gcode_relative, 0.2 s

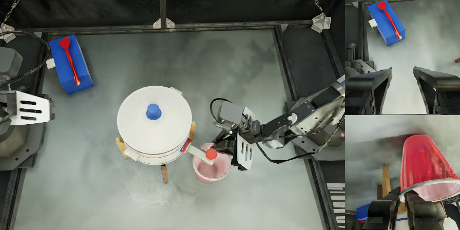R -79 -127 107, 10 67 -73, -96 27 12, 3. L -6 280 236, 64 -10 -76, -14 -99 2, 31. Camera -317 -14 778, 44 -1 -90, -3 -100 0

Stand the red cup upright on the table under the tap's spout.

T1 G91 G1 X-1.2 Y3.3 Z0.1 A0.0 B0.0 C0.0 S1.3
T2 G91 G1 X0.0 Y0.0 Z0.0 A0.0 B0.0 C0.0 S32.4
